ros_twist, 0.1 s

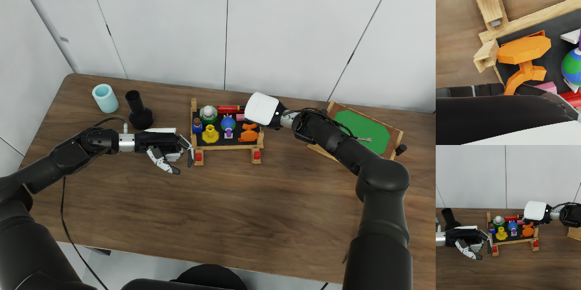R 577 -70 38, 15 -2 -99, 16 99 0, 13, tips -53 139 167, -51 168 164, -39 119 98, -57 126 97, -77 128 95. L 343 119 140, -73 -68 -1, 68 -73 -2, 21, tips 55 134 169, 51 175 162, 41 124 102, 57 127 101, 77 129 98. Camera 37 -9 846, 48 6 -88, 13 -99 0

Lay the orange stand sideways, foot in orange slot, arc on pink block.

right_twist: {linear: {x: 0.002, y: -0.006, z: 0.005}, angular: {x: 0.00, y: 0.00, z: 0.00}}
right_gripper: {position: 0.000}
right_thumb: {thumb_x: 0.000, thumb_y: 0.000, thumb_z: 0.000}
right_index: {index_x: 0.000, index_y: 0.000, index_z: 0.000}
right_middle: {middle_x: 0.000, middle_y: 0.000, middle_z: 0.000}
right_ring: {ring_x: 0.000, ring_y: 0.000, ring_z: 0.000}
right_little: {little_x: 0.000, little_y: 0.000, little_z: 0.000}
left_twist: {linear: {x: -0.005, y: -0.003, z: -0.002}, angular: {x: 0.00, y: 0.00, z: 0.00}}
left_gripper: {position: 0.029}
left_thumb: {thumb_x: 0.000, thumb_y: 0.000, thumb_z: 0.000}
left_index: {index_x: 0.000, index_y: 0.000, index_z: 0.000}
left_middle: {middle_x: 0.000, middle_y: 0.000, middle_z: 0.000}
left_ring: {ring_x: 0.000, ring_y: 0.000, ring_z: 0.000}
left_little: {little_x: 0.000, little_y: 0.000, little_z: 0.000}
